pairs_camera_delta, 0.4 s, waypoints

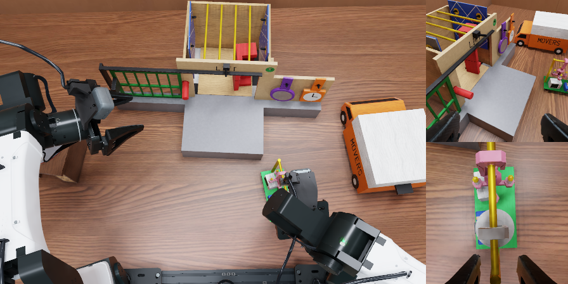R 168 140 778, -5 -11 99, 99 -12 3, 30. L -155 -53 683, 87 -24 44, 40 86 -31, 60. Camera 893, 0 -33 -94

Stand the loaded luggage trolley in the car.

R: position x=-3 y=+3 z=+0 rotation rx=-0.6 ry=-0.6 rz=-1.6 grip=-30 | L: grip=+1
